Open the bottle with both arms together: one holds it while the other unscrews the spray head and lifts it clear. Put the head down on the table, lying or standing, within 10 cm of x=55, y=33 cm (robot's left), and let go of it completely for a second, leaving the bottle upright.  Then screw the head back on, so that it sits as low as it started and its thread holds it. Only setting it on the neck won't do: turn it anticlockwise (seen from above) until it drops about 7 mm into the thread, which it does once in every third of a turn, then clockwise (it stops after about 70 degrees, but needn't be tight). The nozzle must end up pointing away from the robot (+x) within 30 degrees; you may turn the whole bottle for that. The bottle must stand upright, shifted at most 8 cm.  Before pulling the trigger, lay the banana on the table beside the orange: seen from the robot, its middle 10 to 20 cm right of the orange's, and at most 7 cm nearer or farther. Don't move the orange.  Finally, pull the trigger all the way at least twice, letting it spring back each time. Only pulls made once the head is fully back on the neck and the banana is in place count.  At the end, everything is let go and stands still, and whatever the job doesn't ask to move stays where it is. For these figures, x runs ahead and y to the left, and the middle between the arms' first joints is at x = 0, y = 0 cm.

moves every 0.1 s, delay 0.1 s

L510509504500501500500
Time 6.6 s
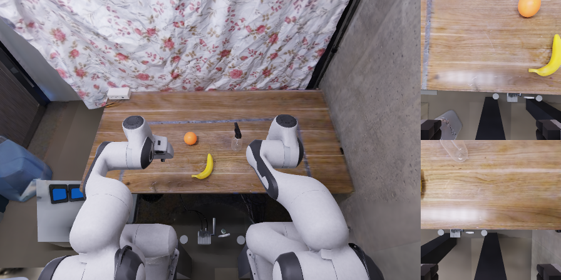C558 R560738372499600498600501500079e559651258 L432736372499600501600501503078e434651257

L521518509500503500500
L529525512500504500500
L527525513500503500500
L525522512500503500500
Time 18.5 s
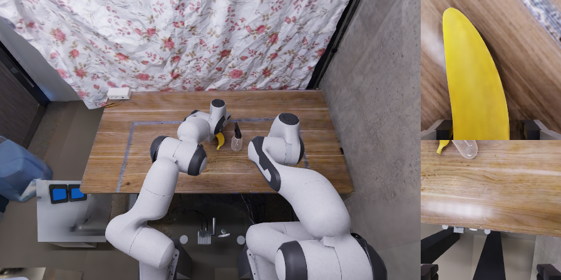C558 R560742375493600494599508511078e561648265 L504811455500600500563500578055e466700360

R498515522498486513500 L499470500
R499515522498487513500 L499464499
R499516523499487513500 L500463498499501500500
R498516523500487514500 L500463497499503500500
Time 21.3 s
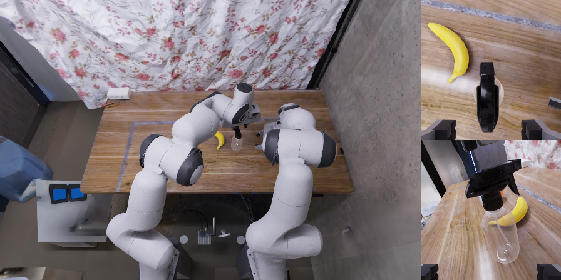C558 R555783427414550506519522596078e567669349 L532761432500600499597500523054e466670341

R493511508510499505500 L496498502
R494511505508500504500
R494507504507500503500 L501498499
R495506503506500503500 L499498500
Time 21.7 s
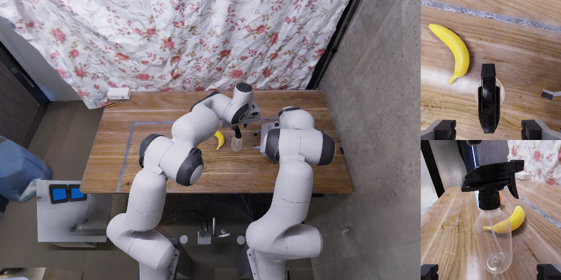C558 R553787429410543511517510598078e568672352 L531761433500600499597500522054e465670341

R496506502505500502500
R496506503505500503500
R495505503505500502500
R496505502504500502500
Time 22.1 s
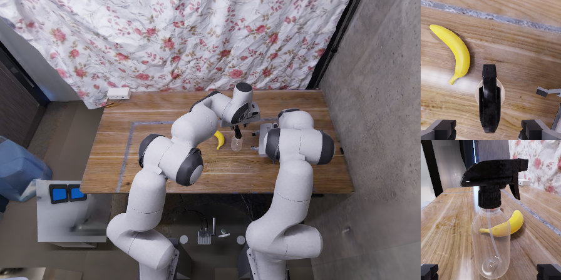C558 R550789430409539514516502599078e569674354 L531760433500600499597500523054e465670340

R498503501
hold
hold
hold
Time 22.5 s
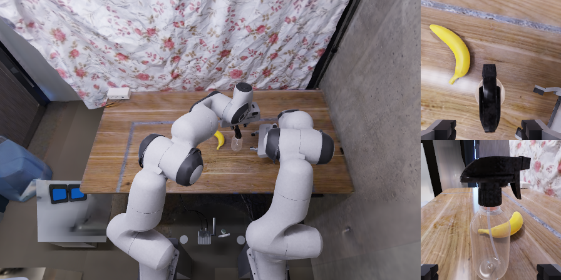C558 R550790430409538515516501599078e569675354 L531760433500600499597500523054e465670340

hold
R490504502 L500509500500500500488
R478508504 L500518500500500500488
R470513506 L501526501500500500495
R472512506 L501525501501500499508
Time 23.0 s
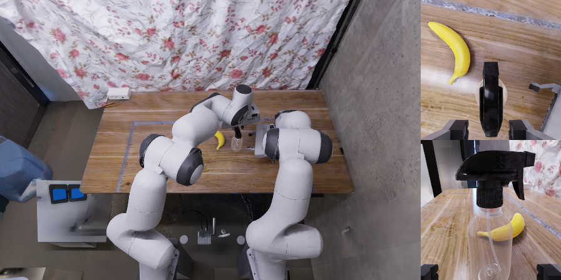C558 R542792431408537515516501599078e568676355 L531766432499600499597501523043e466671341

R479509505 L501519501
R490505502 L501509500
R491504502 L501503501
R490504502 L501500502
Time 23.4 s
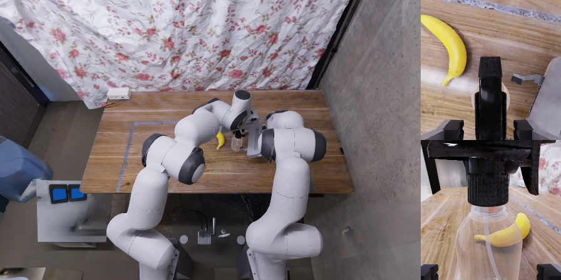C558 R537795432409538515516501599078e565678357 L531771432500600499597500523041e467673343

R488505503
R490505502
R493503502
R494503501
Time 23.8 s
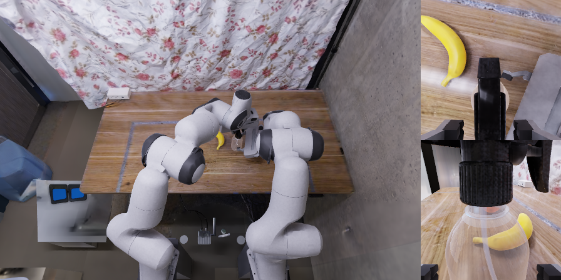C558 R532796433409538515516501599078e564679358 L531771432500600500597500523041e467673343

R493504501
R492504502
R494503502
R497501501
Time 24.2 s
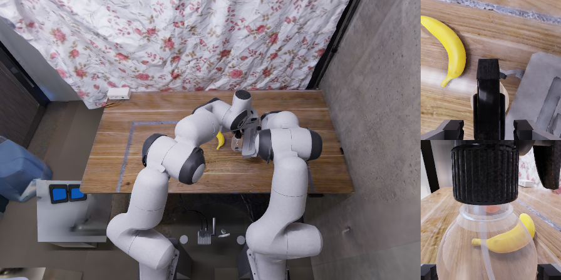C558 R530797433408537515516501599078e563680358 L531771433500600500597500523041e467673343

hold
hold
hold
R501500500500500500460 L500499500500500500460
R500500500500500500460 L500500500500500500460
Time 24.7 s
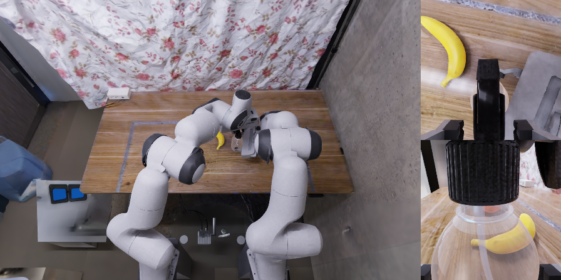C558 R529798434409538515516501599071e563680359 L531771433500600500597500523034e467673343

R500500500500500500460 L500500500500500500474
R500500500500500500460 L500500499500500500485
R500500500500500500460 L500500499500500500485
R500500500500500500460 L500500499500500500485
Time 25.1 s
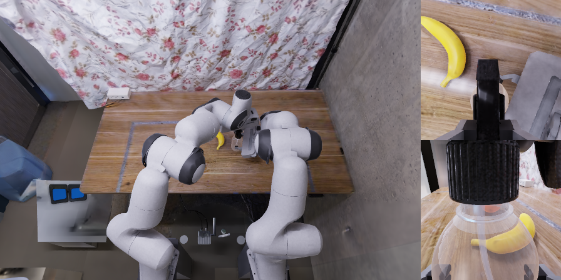C558 R529798434409538515516501599058e563680359 L531771433500600500597500523016e467673343

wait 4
L500500500499488500490
L500500500499476500490
L500500500500461501490
L500500500500452501490
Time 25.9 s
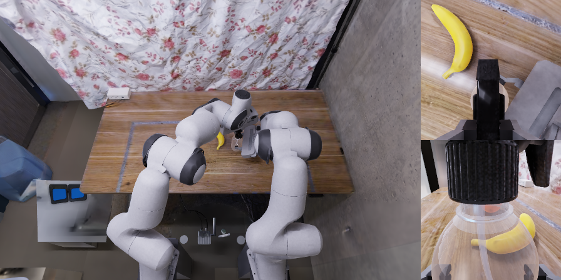C558 R529798434409538515516501599058e563680359 L531771433500600500588500547016e468673342

L500500500500449501490
L500500500500450500490
L500500500500457500490
L500500500500463500490
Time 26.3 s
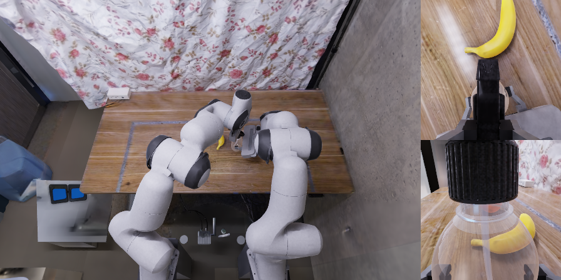C558 R529798434409538515516501599058e563680359 L531771432500600500527500596016e471673340

L500499500500476500490
L500499500500487500490
L500494500499495500490
L500489500
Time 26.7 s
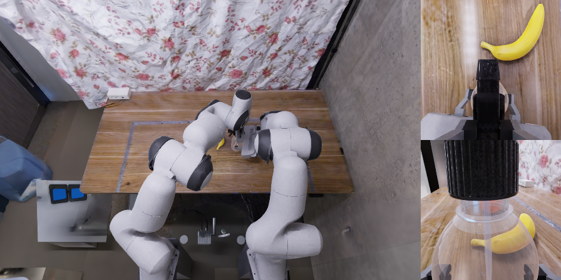C558 R529798434409538515516501599058e563680359 L531771432500600500503500600016e473673338

L500489500
L500492500
L500495500
L500493500
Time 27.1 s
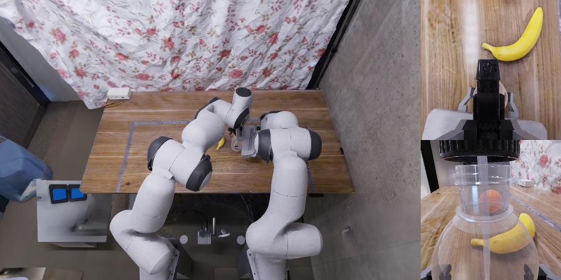C558 R529798434409538515517501599058e563680359 L531767432500600500503500600016e472672338

L500491501
L499491501
L499493501
L500496501
